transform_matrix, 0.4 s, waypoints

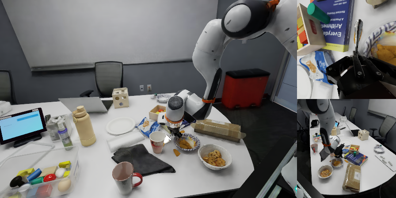R 566 82 35, 37 -30 -88, -92 -3 -38, 7. Camera 18 590 630, 77 -48 -42, -56 -83 -7
matrix: -0.087 -0.924 0.371 0.566 -0.953 -0.031 -0.301 0.082 0.290 -0.380 -0.878 0.035; gripper: 0.007

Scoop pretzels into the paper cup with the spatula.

matrix: -0.098 -0.922 0.374 0.564 -0.952 -0.022 -0.306 0.082 0.291 -0.386 -0.876 0.035; gripper: 0.000
